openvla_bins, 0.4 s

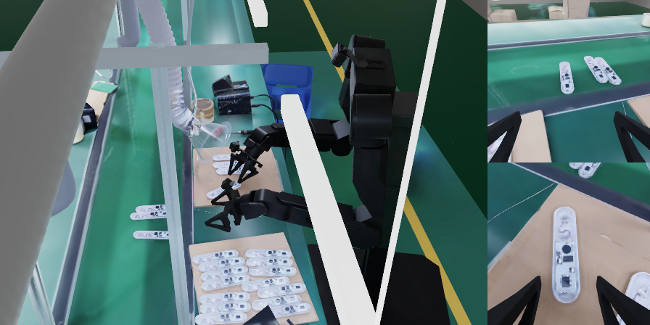R -29 49 2008, -57 82 7, -57 -46 68, 59. L -99 156 1756, -93 22 31, 14 -57 81, 99. Camera 1213, 0 -83 -56

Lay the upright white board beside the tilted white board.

128 135 132 129 128 128 152 128 128 128 128 128 128 254
